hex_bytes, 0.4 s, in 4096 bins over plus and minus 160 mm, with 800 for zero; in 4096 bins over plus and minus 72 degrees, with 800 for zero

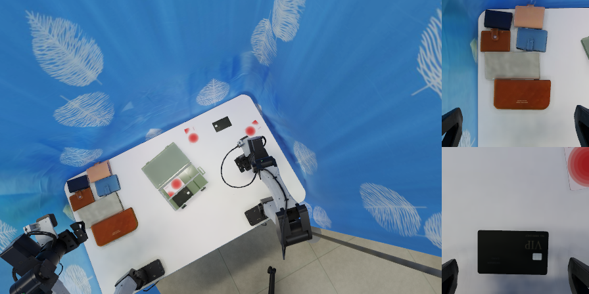R 110 1136 218, -20 93 31, 85 1 53, 96. L -518 871 -87, -22 88 42, 88 0 47, 98. Camera 1192, -1 97 23, 100 1 0

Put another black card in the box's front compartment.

7557FF9327F27FF817012800800800800800800000
